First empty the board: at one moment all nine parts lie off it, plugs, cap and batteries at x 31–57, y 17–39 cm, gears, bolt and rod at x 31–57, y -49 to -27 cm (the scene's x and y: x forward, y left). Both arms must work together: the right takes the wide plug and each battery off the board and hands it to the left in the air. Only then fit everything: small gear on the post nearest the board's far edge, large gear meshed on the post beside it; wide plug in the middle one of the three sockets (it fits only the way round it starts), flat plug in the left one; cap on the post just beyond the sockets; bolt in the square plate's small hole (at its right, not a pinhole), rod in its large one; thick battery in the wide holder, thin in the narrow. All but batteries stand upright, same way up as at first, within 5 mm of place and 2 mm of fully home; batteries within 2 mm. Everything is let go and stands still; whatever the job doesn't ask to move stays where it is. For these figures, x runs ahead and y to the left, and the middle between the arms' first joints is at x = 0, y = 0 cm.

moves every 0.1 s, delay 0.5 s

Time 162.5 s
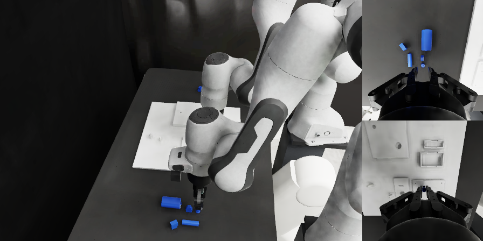C540 R526712474500600501599500487011e593560490 L511709402501600501513499599032e580558380

R501494500
R501494500
R502495500
R502497500
R502499500
R502501500
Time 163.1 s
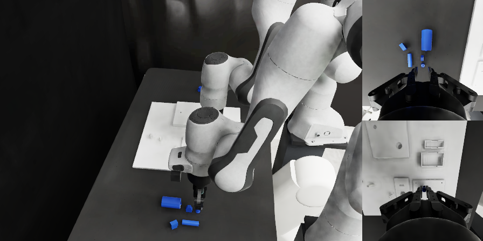C540 R526711474501600501599499487011e593559490 L511709402501600501513499599032e580558380

R503502500
R503502500
R502502500
hold
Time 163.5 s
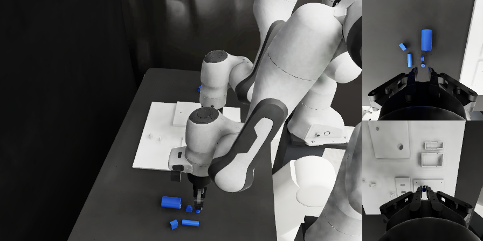C540 R526710474501600501599499487011e594559490 L511709402501600501513499599032e580558380

hold
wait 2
R500502499
R500503499
R499504499
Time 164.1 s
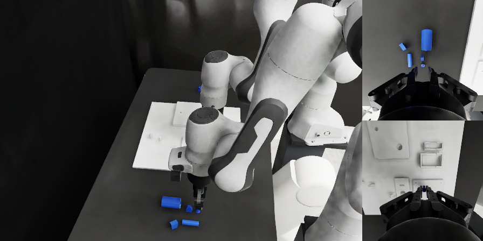C540 R527710474501600501599499487011e595559490 L511709402501600501513499599032e580558380

R499505499
R498506499
R498507499
R498507499
R498508499
R497508499
R497508499
R497507499
R497506499
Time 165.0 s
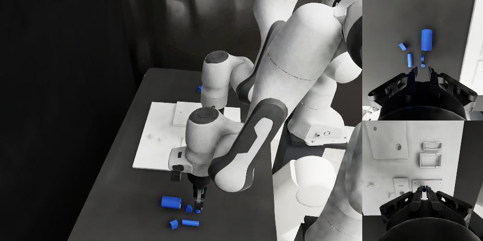C540 R527711474501600501599499487011e594559490 L511709402501600501513499599032e580558380

R497505499
R497504499
R497504499
R498504499
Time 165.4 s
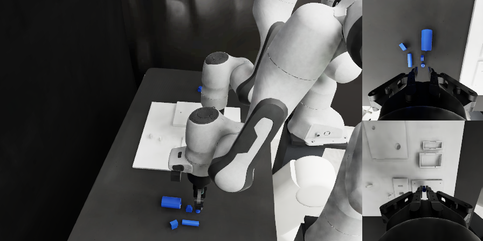C540 R527712474501600501599499487011e593559490 L511709402501600501513499599032e580558380

R498504499
R499504499
R499504499
R499503499
